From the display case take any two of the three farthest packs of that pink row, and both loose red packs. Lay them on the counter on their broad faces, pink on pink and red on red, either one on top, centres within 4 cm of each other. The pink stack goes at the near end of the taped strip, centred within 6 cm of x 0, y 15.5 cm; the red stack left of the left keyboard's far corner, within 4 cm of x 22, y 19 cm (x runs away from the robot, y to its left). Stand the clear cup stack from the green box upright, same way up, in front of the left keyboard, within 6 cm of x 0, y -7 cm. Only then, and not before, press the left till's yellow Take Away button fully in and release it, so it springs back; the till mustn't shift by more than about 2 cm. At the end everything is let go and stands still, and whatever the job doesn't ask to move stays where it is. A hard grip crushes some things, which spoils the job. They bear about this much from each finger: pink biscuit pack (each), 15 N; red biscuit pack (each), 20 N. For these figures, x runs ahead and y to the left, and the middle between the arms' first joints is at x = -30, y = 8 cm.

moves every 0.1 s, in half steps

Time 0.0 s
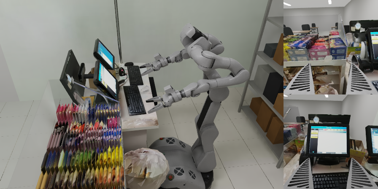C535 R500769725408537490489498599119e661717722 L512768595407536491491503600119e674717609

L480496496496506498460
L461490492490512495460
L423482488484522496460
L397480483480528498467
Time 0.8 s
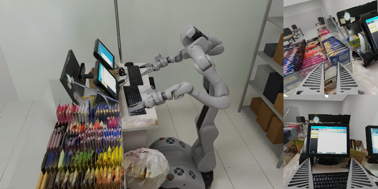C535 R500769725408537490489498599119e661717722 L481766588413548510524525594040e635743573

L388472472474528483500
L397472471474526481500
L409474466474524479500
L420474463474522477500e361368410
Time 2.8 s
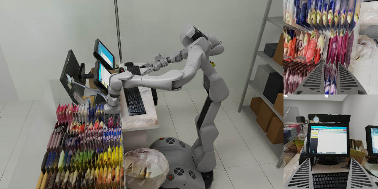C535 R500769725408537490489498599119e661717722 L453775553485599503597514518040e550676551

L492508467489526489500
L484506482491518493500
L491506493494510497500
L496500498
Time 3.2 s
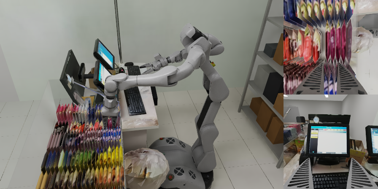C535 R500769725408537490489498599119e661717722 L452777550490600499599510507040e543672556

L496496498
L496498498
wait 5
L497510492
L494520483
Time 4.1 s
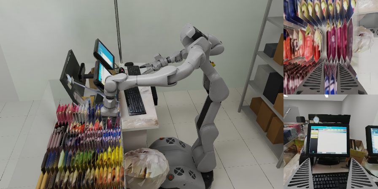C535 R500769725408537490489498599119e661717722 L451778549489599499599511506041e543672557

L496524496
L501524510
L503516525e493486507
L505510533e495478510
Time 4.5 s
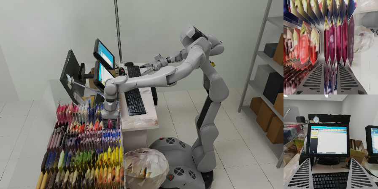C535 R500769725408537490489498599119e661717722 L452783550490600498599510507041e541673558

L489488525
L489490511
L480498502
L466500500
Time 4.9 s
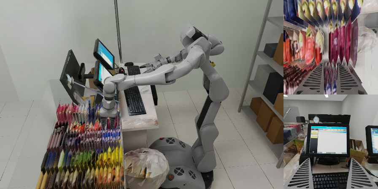C535 R500769725408537490489498599119e661717722 L447781551489599498599511507041e539671560

L479504506e468498535
L497506510e486494519
L495494508
L497496508
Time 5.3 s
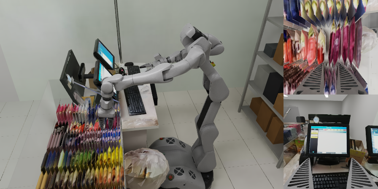C535 R500769725408537490489498599119e661717722 L446781551490599498599511506041e536671564

L499500506
L499500506
L500500504
hold
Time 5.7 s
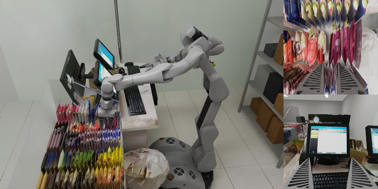C535 R500769725408537490489498599119e661717722 L446781552489599499599511507041e536671564

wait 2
L502502514500498500495
L505502527500498500495
L503500545500500500495
L502500555
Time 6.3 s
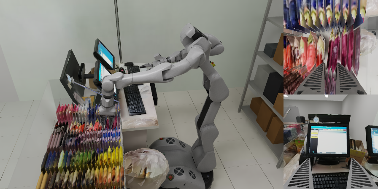C535 R500769725408537490489498599119e661717722 L446782558490599499599510507035e536670564

L502502559500500500495
L504502557500498500495e497476512
L504504541500498500495e495476513
L495492528
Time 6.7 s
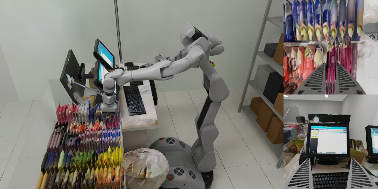C535 R500769725408537490489498599119e661717722 L447783568490600499599510508029e536667565

L495494511498500502495
L500498504500500502495
L500500500500500502495
L500500498500500500495
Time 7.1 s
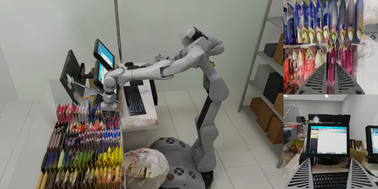C535 R500769725408537490489498599119e661717722 L447782569489599499599511507024e536667565

L498500498498500500495
L500500498500500500495
L502500498500500500495
hold
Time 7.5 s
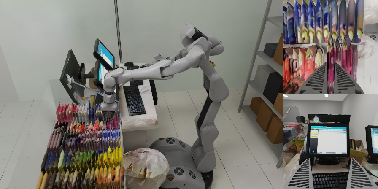C535 R500769725408537490489498599119e661717722 L447782569489599499599511508020e536667565

hold
L500500500500500500508
hold
hold
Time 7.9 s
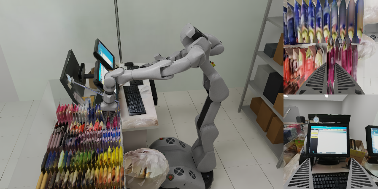C535 R500769725408537490489498599119e661717722 L447782569489599499599511507020e536666565

hold
L500480500
L500460500
L502426500500502502500
L504402502
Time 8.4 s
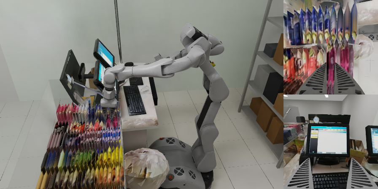C535 R500769725408537490489498599119e661717722 L448773570490599499599511506020e539662564

L522402518499506508500e551434479
L542412537497510512500e570432467
L554428554497512514500
L558450561497512514500
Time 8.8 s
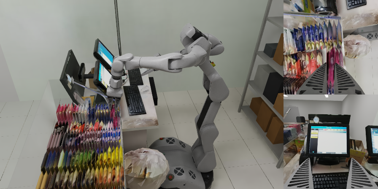C535 R500769725408537490489498599119e661717722 L458759578484599498599516499020e550652558

L565480565495512513500
L567496570494512515500
L570516576494514517500
L570530580496514520500e535506478
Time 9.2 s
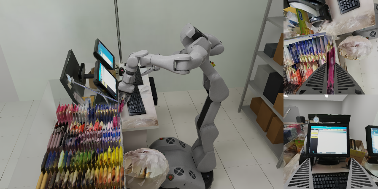C535 R500769725408537490489498599119e661717722 L470760590475597496596525490020e560651552

L566546582498516522500e520520480
L561554583499516524500
L560570579501516526500
L562582575501518524500
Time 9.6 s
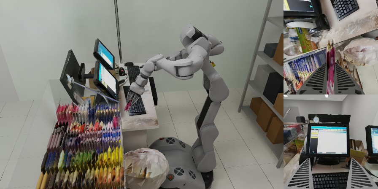C535 R500769725408537490489498599119e661717722 L482772608455589500587544478020e561659549

L560588573505518525500
L557592571507518525500
L559594567511516525500
L560596563512516523500
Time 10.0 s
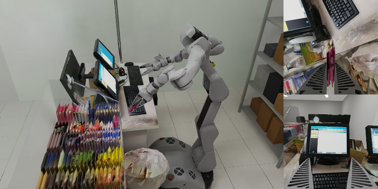C535 R500769725408537490489498599119e661717722 L490788622437577511572563471020e554677549

L560596557514516522500
L559596553516518524500
L559594549518518524500
L564594545518518522500
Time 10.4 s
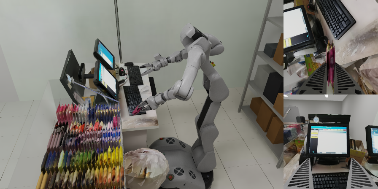C535 R500769725408537490489498599119e661717722 L499803633426561528554579471020e555700549

L570594542518518520500
L572590540520520522500
L577590536520520522500e544600517
L581590535520520520500
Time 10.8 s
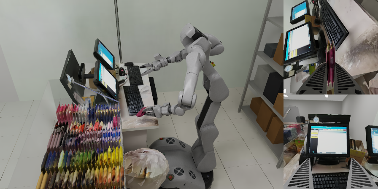C535 R500769725408537490489498599119e661717722 L506815640421543543536590476020e561717552

L578592527518518516500
L566586523515516514500
L543568515507510507500e538562524
L525554509504506500500e539540510
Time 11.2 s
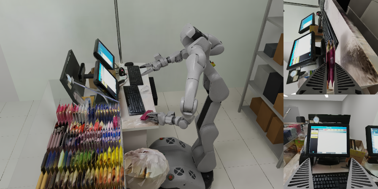C535 R500769725408537490489498599119e661717722 L515830645421528555522596483020e566734559

L525552497
L518546498
L506522503
L504508502e514506498
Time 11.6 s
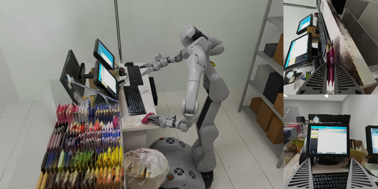C535 R500769725408537490489498599119e661717722 L518836645422529556523596483020e569738560

L502506498e515502496
L511508495
L506506497
L504504498
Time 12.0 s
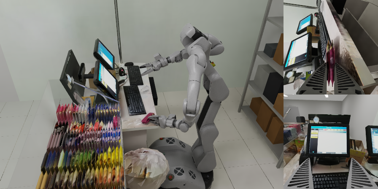C535 R500769725408537490489498599119e661717722 L518836645422529556523596483020e570738560

hold
hold
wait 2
L502502498493500491514
L504502496488500483508
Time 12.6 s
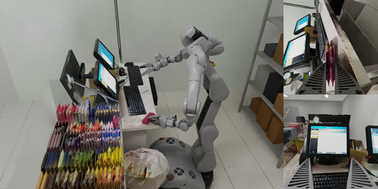C535 R500769725408537490489498599119e661717722 L519837645424534555528594480027e570735558

L501494490482498478500
L504496484479498474500
L502494482472498465500
L498494482467498456500e484422464
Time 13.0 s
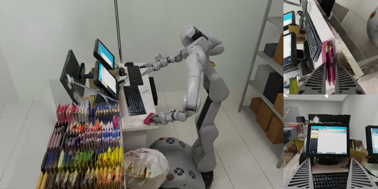C535 R500769725408537490489498599119e661717722 L523838643435560548548580465027e568724552

L494482483479498474500e497444474
L494470485493498493500
L501448488500498502508
L505430489502498502508
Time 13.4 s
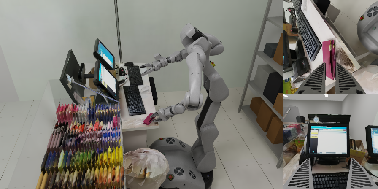C535 R500769725408537490489498599119e661717722 L524834641441568543554574460030e569717547

L497450490502498502505
L489476495
L494492501
L497494506
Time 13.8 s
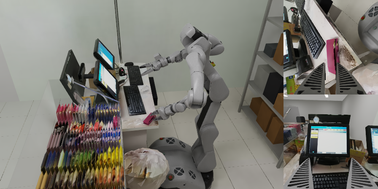C535 R500769725408537490489498599119e661717722 L524828639440567543554574461034e573712545

L497494506
L497494506
L498496502
hold
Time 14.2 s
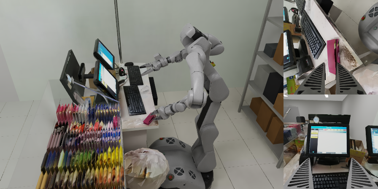C535 R500769725408537490489498599119e661717722 L524828640440567543554574461034e573712545

hold
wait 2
L494484499498496498532
L488468497497494494532
L461444490493488489518
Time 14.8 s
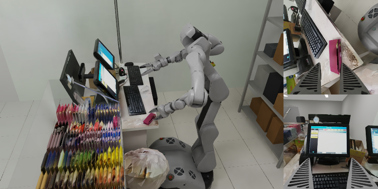C535 R500769725408537490489498599119e661717722 L524825640441569542557572461063e574710544

L435426483489484487500
L418412479490482485500
L416412475492482485500
L415410469492484485500
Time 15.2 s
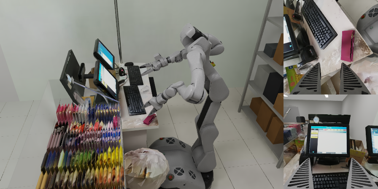C535 R500769725408537490489498599119e661717722 L511810636446579530569562463065e570701542

L419414465492484485500e460420502
L420410459494486485500e474414501
L416406455493488487500
L419410447495488487500
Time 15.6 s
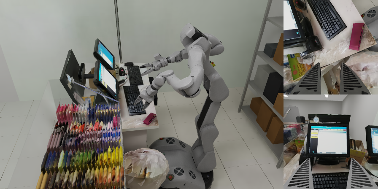C535 R500769725408537490489498599119e661717722 L497794628454586520580550468065e565685543

L426418442495488487500
L427422436497488488500
L427426432498488486500
L427432428500488486500
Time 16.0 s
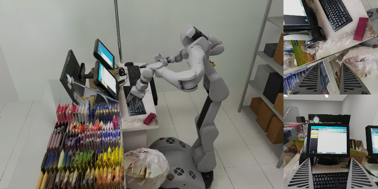C535 R500769725408537490489498599119e661717722 L482778614464592515589539475065e567672543

L428434426499488488500
L428444422499488488500
L426450422499488488500
L424462419497486490500
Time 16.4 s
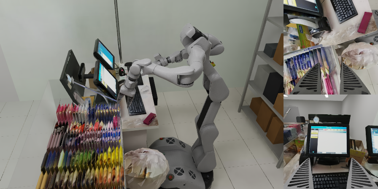C535 R500769725408537490489498599119e661717722 L468768598471595511594531483065e563666546

L422470421497486490500
L420482423499484490500
L418490425499484490500
L423506431497486490500
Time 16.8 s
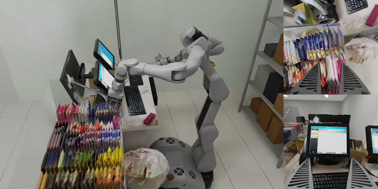C535 R500769725408537490489498599119e661717722 L452764581476597506597524493065e552664552

L426516440497486490500
L433528450497486492500
L436536457497488492500
L445546468497490492500e423514576
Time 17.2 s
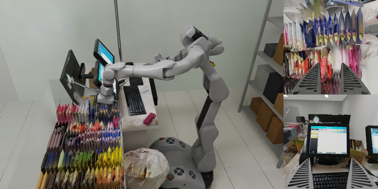C535 R500769725408537490489498599119e661717722 L439770570481598501598519502065e539666563

L450550477497490494500e424522584
L457538489496492498500
L472538499
L489528505
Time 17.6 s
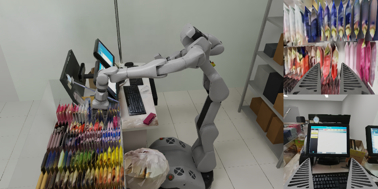C535 R500769725408537490489498599119e661717722 L433777566484599498598516506065e529669574

L495512506e488508519
L497502506e493502513
L492494503
L494496503e495506506
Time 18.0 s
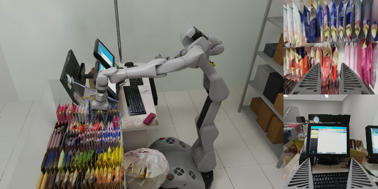C535 R500769725408537490489498599119e661717722 L432778567484599498598516506065e528669576

L498500504
hold
hold
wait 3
L499514492500498498500e490512515
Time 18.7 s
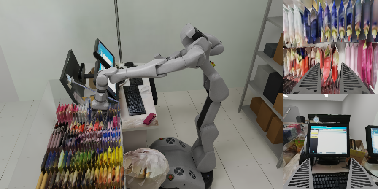C535 R500769725408537490489498599119e661717722 L432778567484599498598516507065e528670576

L500526486e486520521
L502536484
L500538484
L499534490500500498495
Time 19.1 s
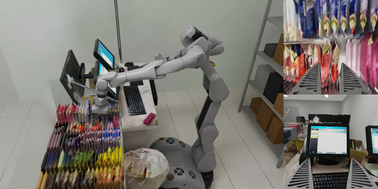C535 R500769725408537490489498599119e661717722 L432785563484599498598516508064e525674579

L498528500500500498495e483526528
L499516506502502498495
L498504504500502500495
L500500504500500500495
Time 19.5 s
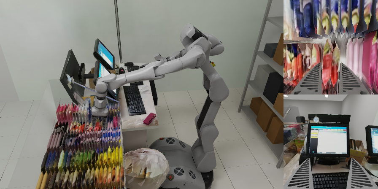C535 R500769725408537490489498599119e661717722 L432788563485599498599515507056e524677582

L500500504500500500495
L498496500500500500495
L498496500500500500495
L502498502500500500495
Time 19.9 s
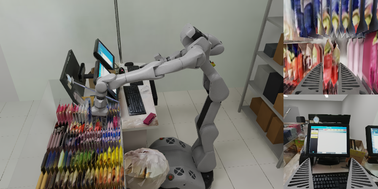C535 R500769725408537490489498599119e661717722 L432787563485599498599515507049e524677582

L502500502502500500495
L500498498500500500495
L498500500500500500495
L502502502500500500495
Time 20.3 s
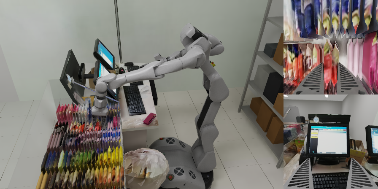C535 R500769725408537490489498599119e661717722 L431787563485599498599515507042e524676582

L502502500500500500495
L500500498500500500495
L498500498500500500495
L502502500500500500495
